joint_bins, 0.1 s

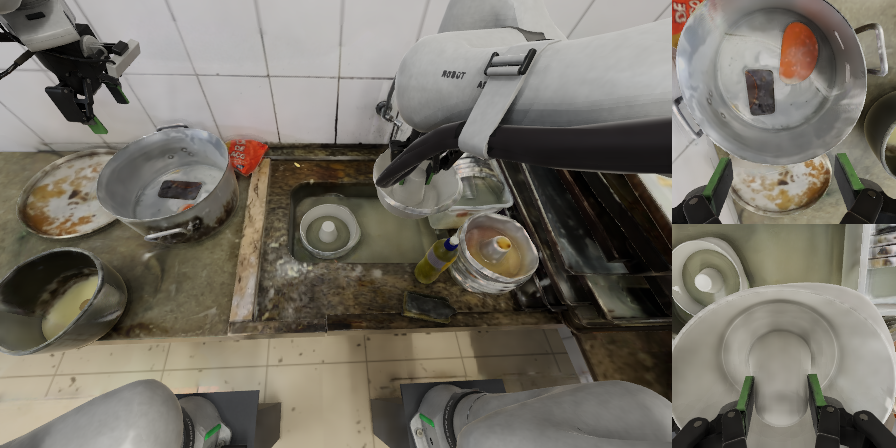R joints 10 -16 0 -135 0 119 12, 449 -202 424, -1 -1 -100, 0 -100 1, 50. L joints 28 5 -15 -104 2 109 110, 570 420 471, 0 1 -100, -100 9 0, 90. Camera 73 1 864, 51 -6 -86, -4 -100 5

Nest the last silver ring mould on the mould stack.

126 123 125 125 127 127 123 55 128 128 128 128 128 128 128 254
